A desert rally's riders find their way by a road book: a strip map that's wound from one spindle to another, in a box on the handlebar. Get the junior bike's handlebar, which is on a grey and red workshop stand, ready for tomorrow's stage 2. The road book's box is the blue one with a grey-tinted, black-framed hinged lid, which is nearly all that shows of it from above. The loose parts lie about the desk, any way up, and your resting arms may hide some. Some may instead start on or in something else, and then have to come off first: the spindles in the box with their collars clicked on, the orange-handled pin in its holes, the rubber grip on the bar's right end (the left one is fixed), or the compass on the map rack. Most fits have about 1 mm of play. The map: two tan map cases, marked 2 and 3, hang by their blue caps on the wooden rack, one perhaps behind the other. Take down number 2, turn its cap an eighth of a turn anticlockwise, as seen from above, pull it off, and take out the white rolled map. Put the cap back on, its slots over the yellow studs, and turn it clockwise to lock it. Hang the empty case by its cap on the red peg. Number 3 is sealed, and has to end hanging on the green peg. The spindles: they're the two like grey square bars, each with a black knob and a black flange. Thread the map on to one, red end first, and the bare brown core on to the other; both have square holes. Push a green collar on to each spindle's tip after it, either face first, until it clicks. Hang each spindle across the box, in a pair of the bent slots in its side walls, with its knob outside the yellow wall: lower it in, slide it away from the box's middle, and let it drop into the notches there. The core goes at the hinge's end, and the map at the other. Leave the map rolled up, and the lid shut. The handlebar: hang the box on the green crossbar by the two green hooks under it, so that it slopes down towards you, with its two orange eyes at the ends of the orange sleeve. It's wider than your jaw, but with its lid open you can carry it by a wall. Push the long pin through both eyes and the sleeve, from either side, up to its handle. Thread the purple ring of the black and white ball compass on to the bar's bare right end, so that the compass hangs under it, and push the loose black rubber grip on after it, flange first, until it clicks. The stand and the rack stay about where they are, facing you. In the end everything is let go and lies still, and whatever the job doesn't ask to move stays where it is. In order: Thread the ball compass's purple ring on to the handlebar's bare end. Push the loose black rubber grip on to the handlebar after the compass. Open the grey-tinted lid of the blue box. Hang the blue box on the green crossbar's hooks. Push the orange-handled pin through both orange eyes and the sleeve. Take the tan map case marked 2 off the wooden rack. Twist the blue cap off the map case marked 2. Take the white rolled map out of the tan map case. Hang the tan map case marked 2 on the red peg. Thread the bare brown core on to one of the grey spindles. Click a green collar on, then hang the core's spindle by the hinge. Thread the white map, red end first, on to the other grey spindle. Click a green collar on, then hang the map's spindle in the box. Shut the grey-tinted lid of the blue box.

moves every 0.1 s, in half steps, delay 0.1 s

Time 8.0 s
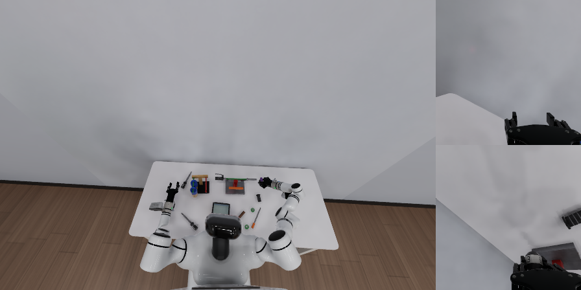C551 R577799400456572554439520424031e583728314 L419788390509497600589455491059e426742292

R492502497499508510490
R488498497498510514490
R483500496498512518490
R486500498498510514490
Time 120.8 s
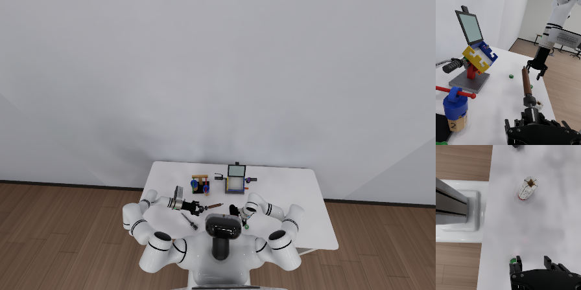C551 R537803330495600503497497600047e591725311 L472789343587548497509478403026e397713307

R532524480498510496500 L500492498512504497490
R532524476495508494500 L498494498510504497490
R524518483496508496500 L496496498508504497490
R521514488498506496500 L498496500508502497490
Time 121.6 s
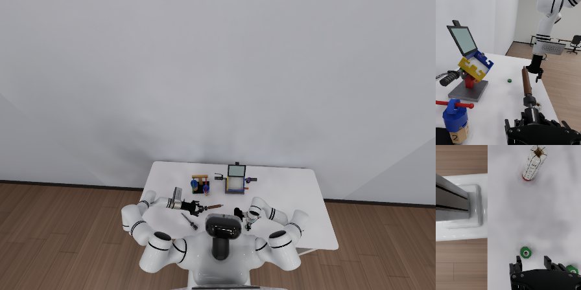C551 R546809325500600500506500600047e595727305 L471787343589545498503489401026e396713305

R502504496 L498488498519508494490
R500502498 L498488496519510492490
L498496498510504495490
hold
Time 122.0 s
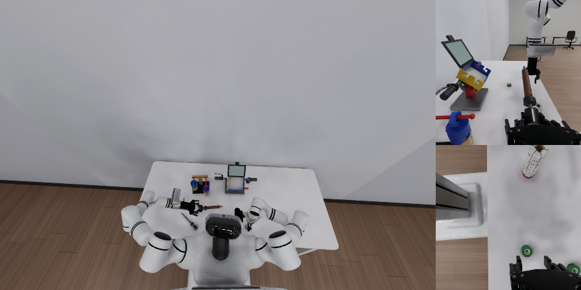C551 R547810325500600500507500600047e595727305 L471785343591542498498501400026e396714305

hold
hold
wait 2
R500522500
R500540500
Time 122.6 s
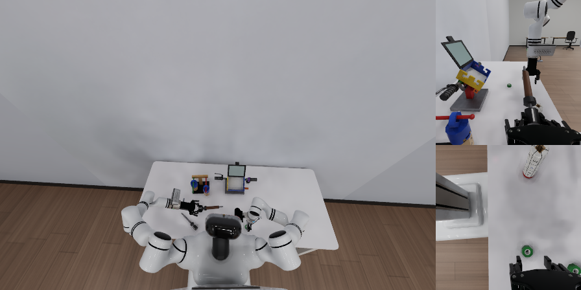C551 R547810325500600500507500600047e595727304 L471785343591542499498501400026e396715305

R502540500
R500526500
R500522500
R500522500
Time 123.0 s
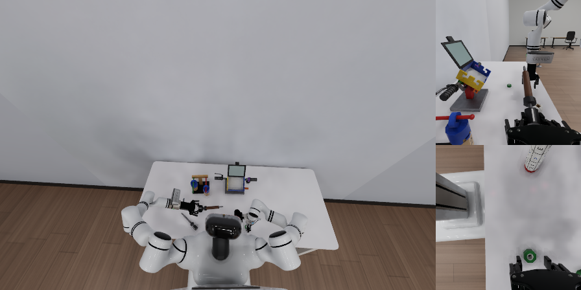C551 R547817325500600500507500600047e594729302 L471785342591542499498501400026e396715305

R500518500
R500516500
R498512500
R500512500
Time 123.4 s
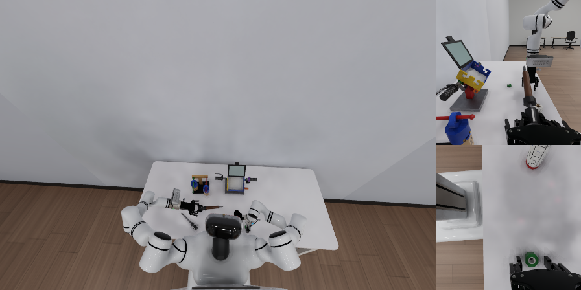C551 R547821325500600500507500600047e593730302 L471785343591542499498501400026e396715305

R500512500
R500514500
R500508500500498500460
R500502500500498502460
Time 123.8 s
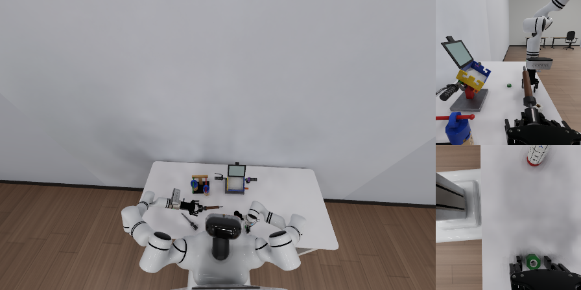C551 R547823325500600500507500600047e593731301 L471785343591542499498501400026e396715305

R500500498500500500466
R502500500500502500475
R502500500500500500475
R502500500500500500475
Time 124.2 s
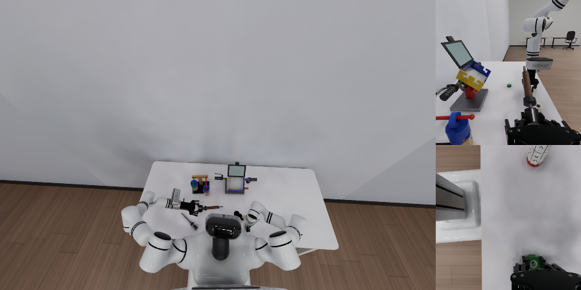C551 R547823325500600500507500600026e593731301 L471785343591542499498501400026e396715305

hold
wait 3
R498472500500500502490
R496442502501500506490
R481434514502498520490
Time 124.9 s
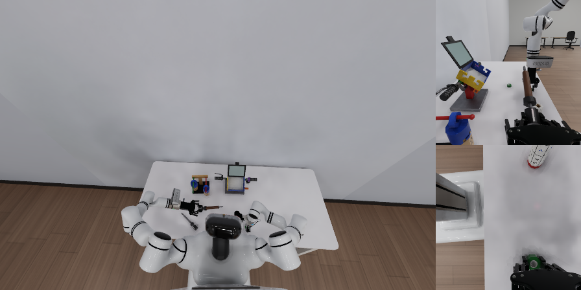C551 R547822324499600499507501600026e594731301 L471785343591542499498501400026e396715305

R474438521503498530490
R472442521504500536490
R472444519502500538490
R474444519502500538490
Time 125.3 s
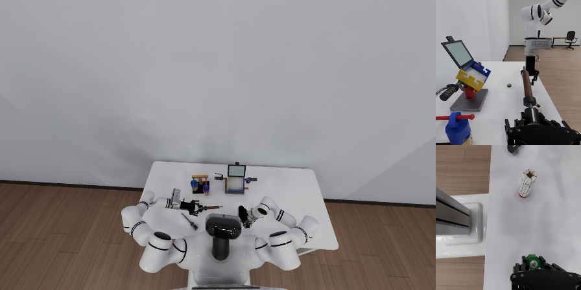C551 R540807328475597501505500600026e603724297 L471785343591542499498501400026e396715305

R474444521502502536490
R474446519500504536490
R470444519500502538490
R472446521500502538490
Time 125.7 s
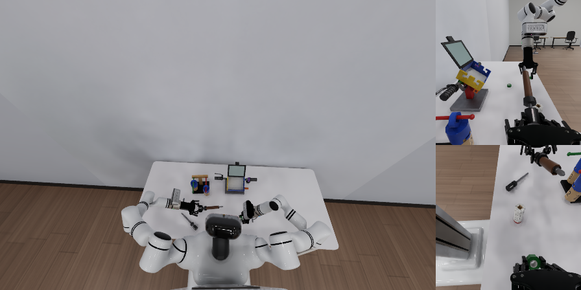C551 R533795331449586501503500600026e609719290 L471785343591542499498501400026e396715305

R470446521500502538490
R468446522500502540490
R466444518500502540490
R464444518498502540490
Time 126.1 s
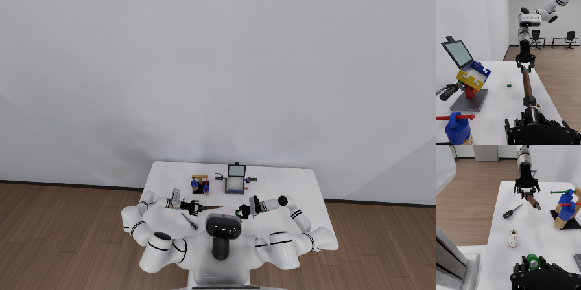C551 R527784335429570502502499600026e609720287 L471785343591542499498501400026e396715305

R462442518500500540490
R462444518500500540490
R460444518500500538490
R465466512499500524490
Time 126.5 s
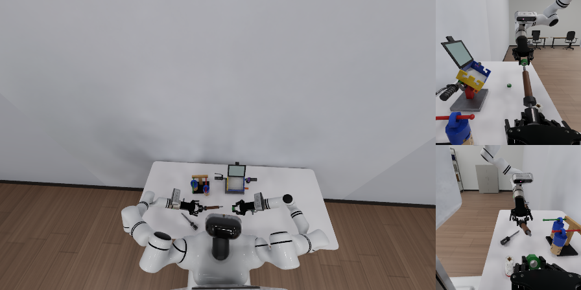C551 R520771339411545503503500600026e605726286 L471785343591542499498501400026e396715305

R470486505499500512490
R476496503501498506490
R480496504501498506490
R480496504
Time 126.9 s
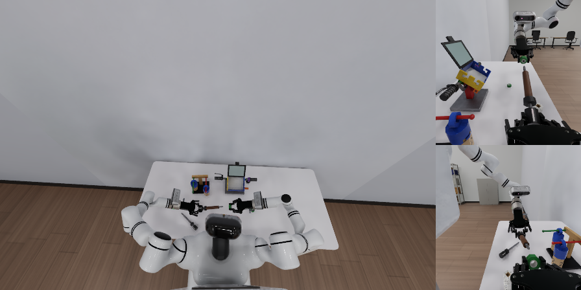C551 R515769341407537503503501600026e602729287 L471785343591542499498501400026e396715305

R480496500500500504490
R480498500
R486498500500498504490
R494498501
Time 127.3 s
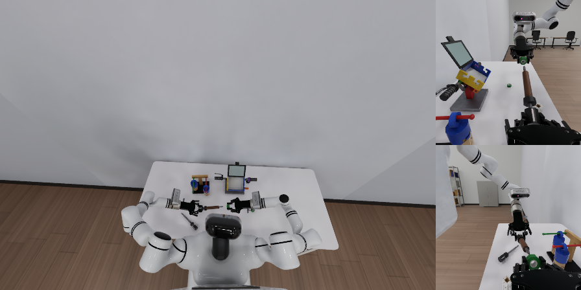C551 R512768341406534503503500600026e600730288 L471785343591542499498501400026e396715305

R496498500
R496498500
R496498500
R496496498
hold
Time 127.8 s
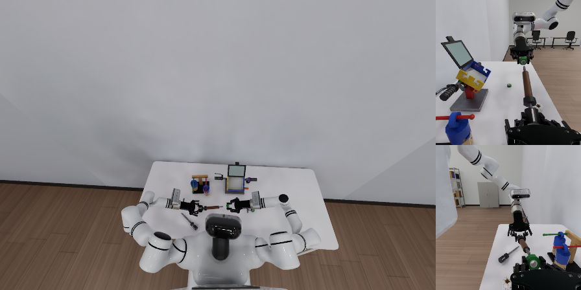C551 R512768341406534502503501600026e599731288 L471785343591542499498501400026e396715305

hold
hold
hold
R482506502
R466510502500500504490
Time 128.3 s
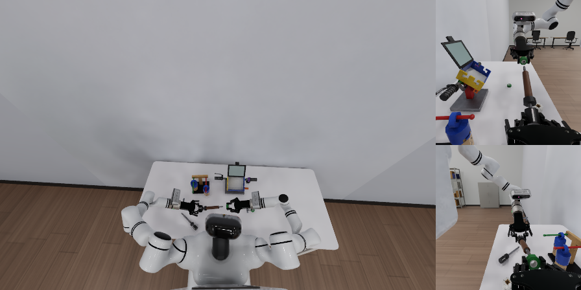C551 R511768341406533502503500600026e599731289 L471785343591542499498501400026e396715305

R472506501
R480506502
R480508502
R478510500
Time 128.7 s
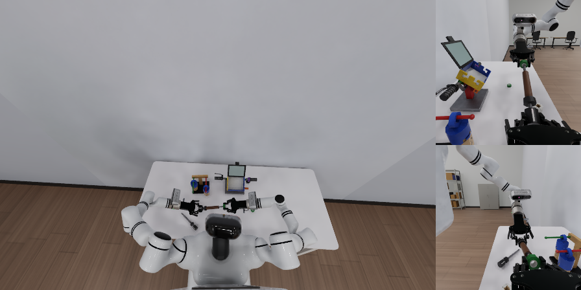C551 R506770342405532502503500600026e596733289 L471785343591542499498501400026e396715305

R480506500
R482506502
R486504502
R486504500
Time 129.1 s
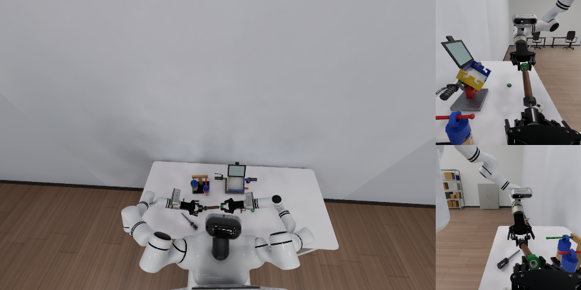C551 R503771342405532502503500600026e595734290 L471785343591542499498501400026e396715305

R486504500
R484506500
R490504501
R496500500
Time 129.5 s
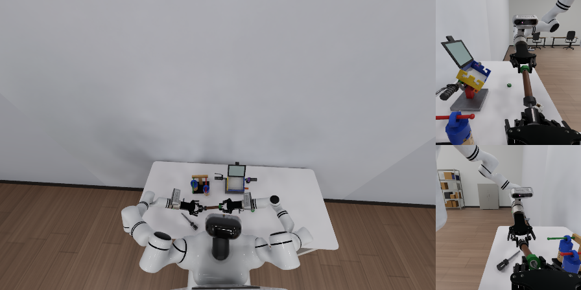C551 R500772342405532502503500600026e593735290 L471785343591542499498501400026e396715305

hold
hold
R500500500500500500514
R500500500500500500513
R500500500500500500510
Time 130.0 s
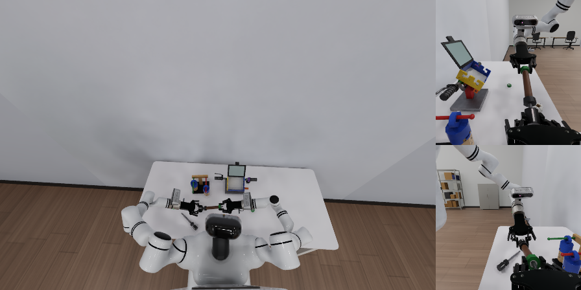C551 R499772342405532502502500600031e593735290 L471785343591542499498501400026e396715305

hold
hold
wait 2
R526492499
R554482498
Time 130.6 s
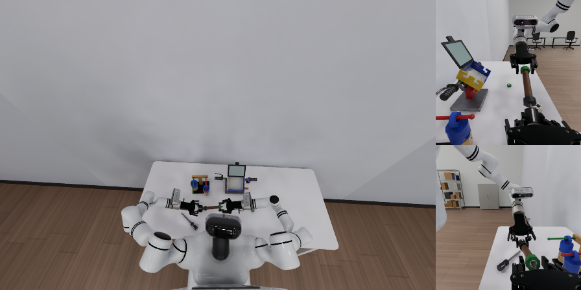C551 R500772342405531502502500600037e594735290 L471785343591542499498501400026e396715305

R570478492
R571476484
R558474476 L520496522509498505490
R547476473 L539492546517498510490
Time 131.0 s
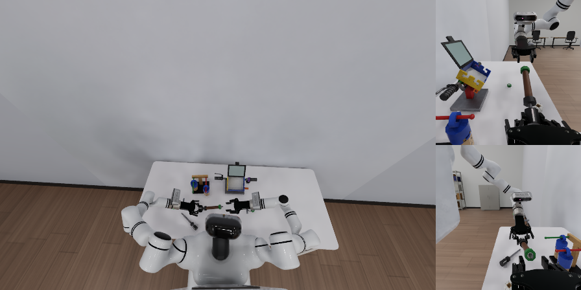C551 R510767340405531502502500600037e599732287 L471785343591542499498501400026e396715305

R541476469 L544488558521498512490
R528486481 L526492539515498508490
R513496493 L528492537515498508490
R506500499 L535494548519496512490
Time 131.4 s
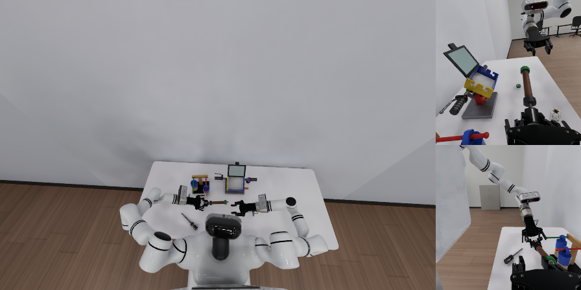C551 R518762335405532502502500600037e603728282 L480783352588547506499514401026e396711307

L546488557521496512490
L530492537515498506490
L530494537515500508490
L539494548517498510490
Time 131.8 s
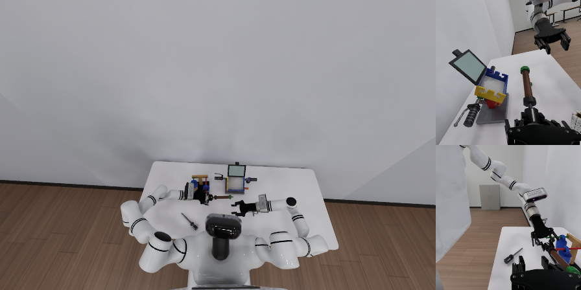C551 R518762335405532502502500600037e603728282 L487782361584552514500526403026e397709310

L550486557521498510490
L532492535515498508490
L532492535515498508490
L539494548519498510490
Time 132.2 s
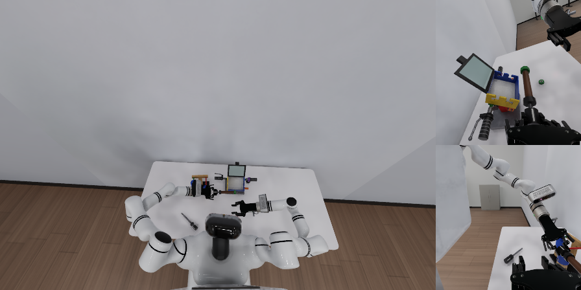C551 R519762335405532502502500600037e603728281 L495780370580555522500537407026e400707315

L546486555521498510490
L536490534515500506490
L530490531513500507490
L525496529511498507490e525482527
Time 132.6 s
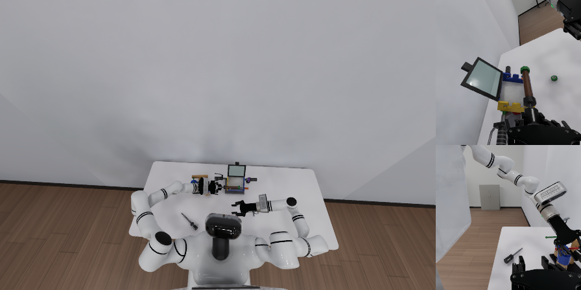C551 R519762335405532502502500600037e603728281 L502779378577557530499547412026e405705321

L525490529513500505490
L523492524508500503490
L516496520508498503490
L512498517506498503490
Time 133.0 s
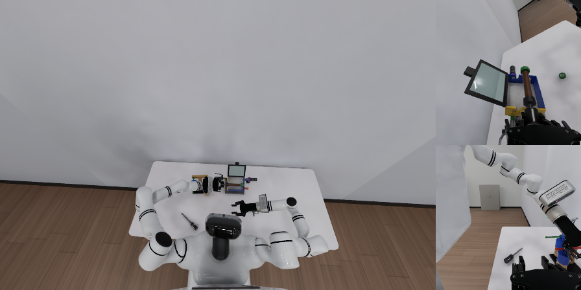C551 R519762335405532502502500600037e603728281 L506778383575557534498553415026e409703325

L511496513504500504490
L511496513504500504490
L510496515506498503490
L508498515506498503490
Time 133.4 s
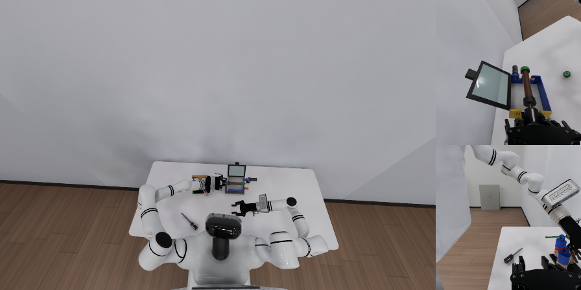C551 R519762335405532502502500600037e603728281 L508777385573558536498555417026e412702327

L507498509
L503498506
L498500504
hold
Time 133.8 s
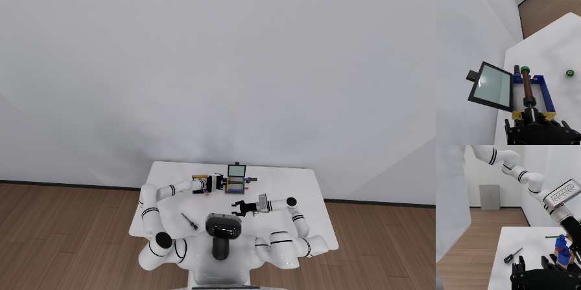C551 R519762335405532502502500600037e603728281 L510777387573558538498557418026e413702327

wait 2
L499510512
L500522520500500498490
L502526518
L501530508
L503524508
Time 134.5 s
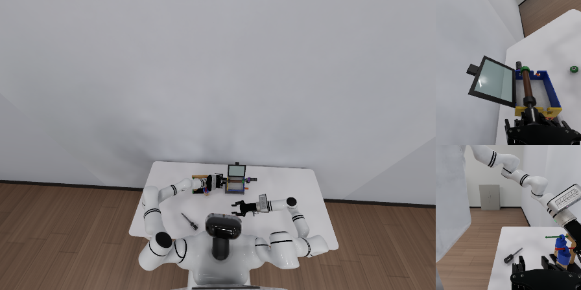C551 R519762335405532502502500600037e603728281 L509781391573557538498557418026e416707327

L503522510
L501522510
L499522512
L502508514
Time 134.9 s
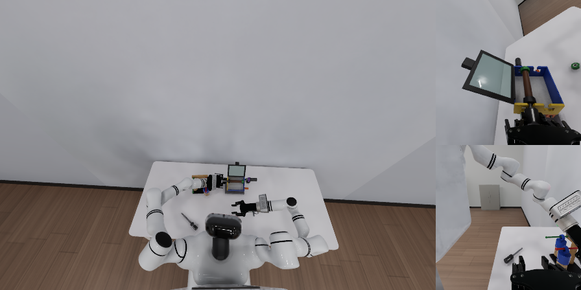C551 R519762335405532502502500600037e603728281 L510784393573557538497557418026e419711326

L501496512
L500490516
L498486522
L500492518
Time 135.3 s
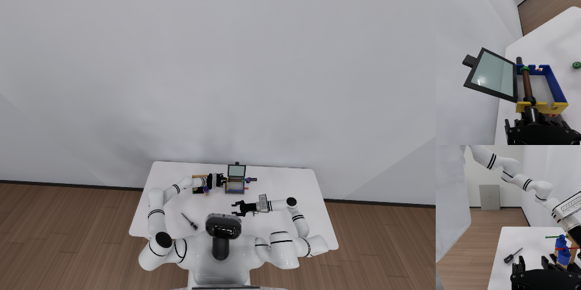C551 R519762335405532502502500600037e603728281 L510785395573557537497557418026e421712327

L499500512
L502502504
hold
hold
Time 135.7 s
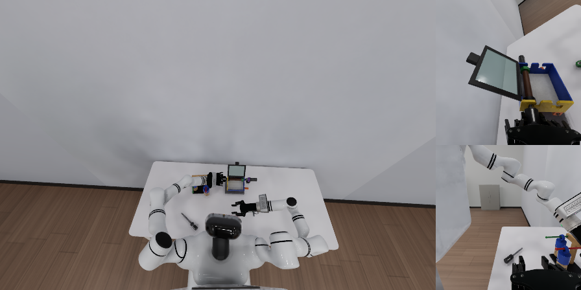C551 R519762335405532502502500600037e603728281 L510785397573557537497557418026e422712327

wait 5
L500498502500500500514
L500498502500500500512
L500500500500500500509
L498504498
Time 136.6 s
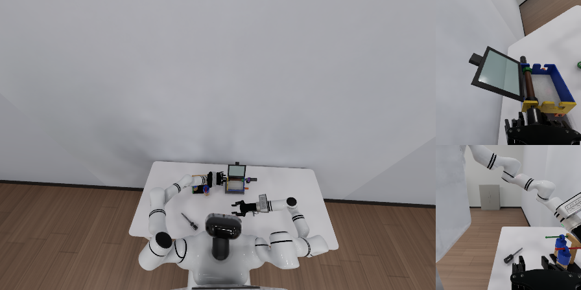C551 R519762335405532502502500600037e603728281 L510784398573557538498557418035e423712327

L498504498
L498504498
L483490490
L468476481
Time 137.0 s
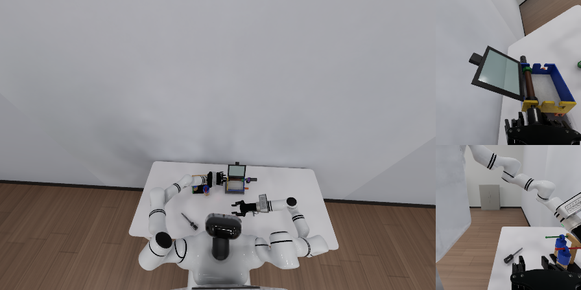C551 R519762335405532502502500600037e603728281 L510784398573557538498557418036e423712327

L452470483
L450470485
L467484492
L484496500
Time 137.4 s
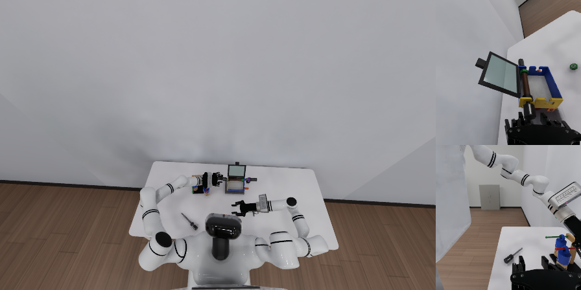C551 R519762335405532502502500600037e603728281 L503778393573557537498557418036e413706325

L496502500
hold
hold
R489528493499508490515 L491500489494488499512
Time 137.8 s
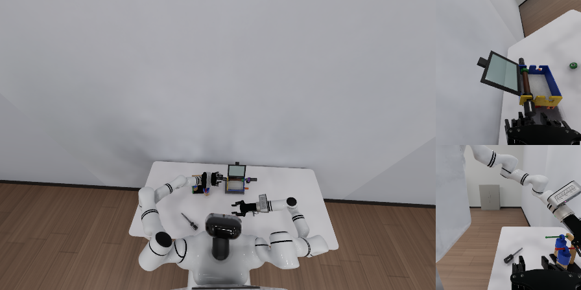C551 R519762335405532502502500600037e603728280 L502778393573557538498557418036e411705325

R481556488496518482515 L484502478490476497512
R480550484497516486509 L484496482494480499508
R478550486497516486500 L480494486492478499500
R476560484496518482500 L482492484490474497500
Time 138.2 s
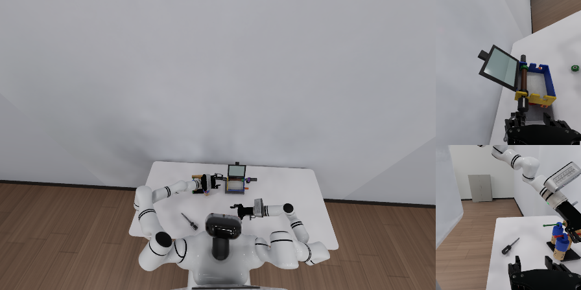C551 R516772333410542511513502599051e602730273 L499779389568559543511551414047e408700325

R478548484498514486500 L489490487494480497500
R479546488499516488500 L487490487494480497500
R477556488496520484500 L482496482490474497500
R479546488497514486500 L488496485492478497500
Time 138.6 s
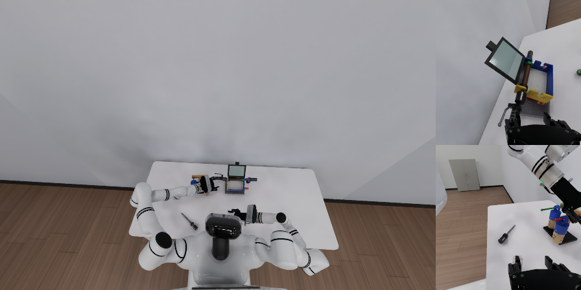C551 R512784330418553520525503597051e599732265 L495779385561561550527544414048e407694326

R477544490498514486500 L490492485494478497500e494500497
R475556489498520484500 L484496480490474497500e489508491
R474542487499514488500 L484502478487476495500
R475542493499516488500 L482502482490478497500
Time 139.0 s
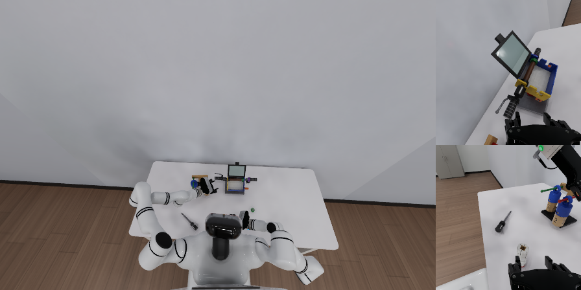C551 R509796327428564527537502593051e592735258 L493778381554563556541538417048e407693326

R473554491498520484500 L482500478488474497500
R472542487497516488500 L488498479490478497500e488528485
R482512500500508496500e473508489 L489498477489476495500e488544479
R490498503e503502506 L476510466483466494500
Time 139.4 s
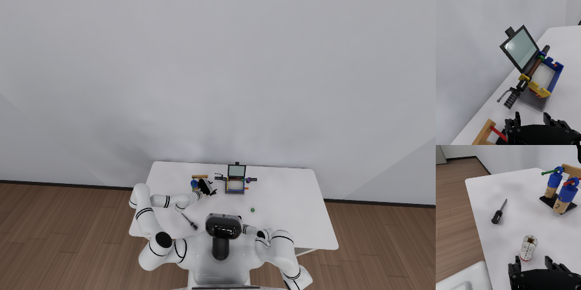C551 R505806325438571533547500588051e581739251 L490777378545566560555531423048e406696325

R496496504 L478510460481466496500
R498498502 L482504464483466494500
R496496500 L482506464485466494500e510554485
R496498500 L482508464485466496500e514560482
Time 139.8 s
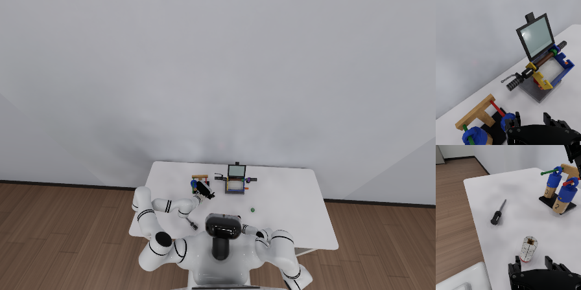C551 R505806325438571534547499588051e581739251 L485778372534571561573521435048e407701323

R496498500 L481516456481466494500
L483514458483466494500
L484514462485466496500
Re511498507 L486516459483468494500
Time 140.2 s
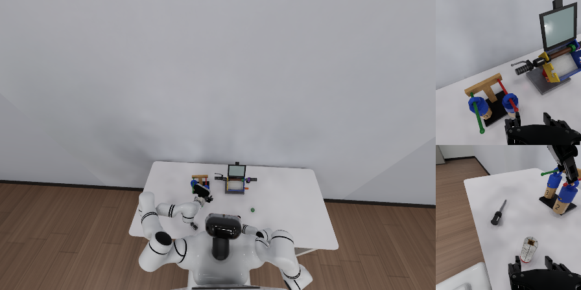C551 R505806325438571534547499588051e581739251 L480780365521577560588512454048e411711321

Re511498509 L485518457483466494500e528550483
L484520460485466496500e532552478
L487524455485466494500
L485524457485466494500
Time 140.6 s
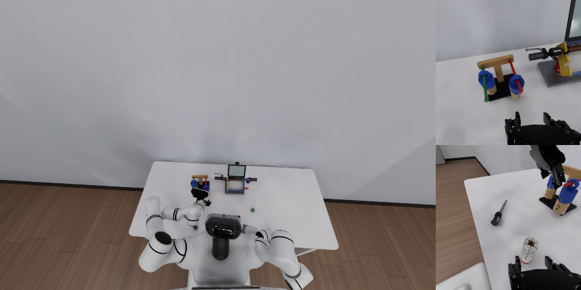C551 R504805325438571534547499588051e583738252 L475784356508583555598504480048e417721318

L485528457485466494500
L485530455485466494500
L485530455485464494500
L485532455485464494500
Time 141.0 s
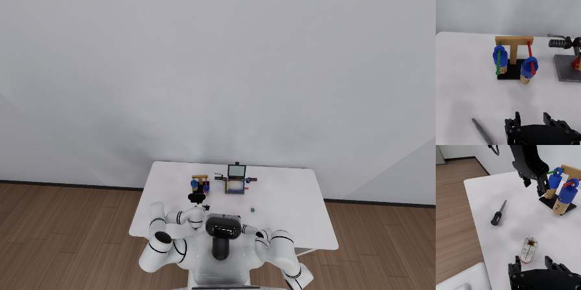C551 R504806325438571534547499588051e583738252 L472790347499588547600499505048e422728314

L485532455485466494500
L483532456485464496500
L483532458485464496500
L485532455485466494500
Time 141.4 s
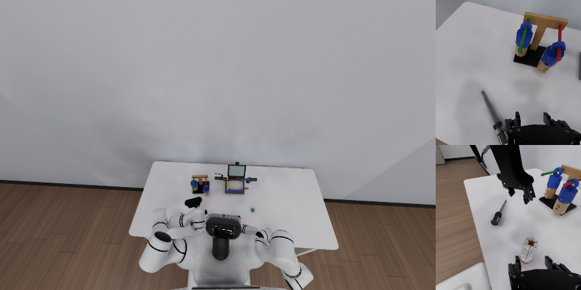C551 R504806325438571534547499588051e583738252 L468796339491593537595497531048e425734308

L483532456485464494500
L481532456485464494500
L491520473492480497500e494500497
L491518475494482497500e492496503
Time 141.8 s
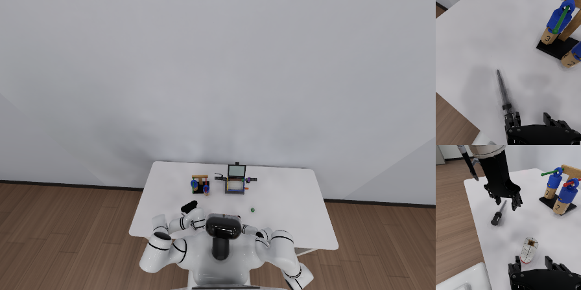C551 R504806325438571534547499588051e583738253 L465802330488596525585497553048e426738302

Re509498507 L490518479494480497500
Re509498507 L487520475492480497500
L494512485494488499500
L497508486494490499500
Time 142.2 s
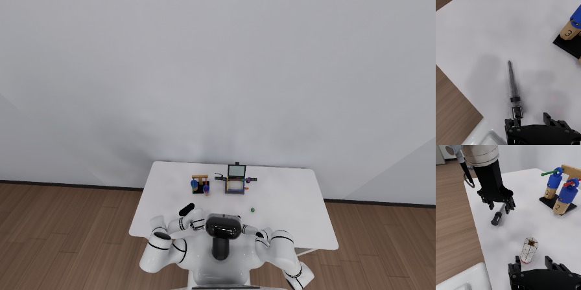C551 R504806325438571534547499588051e584738253 L463805326487597519577498564048e424738301

L497510486496488498500e491492509
L494510485496488498500e487490511
L493508493496492498500
L493508493496490498500
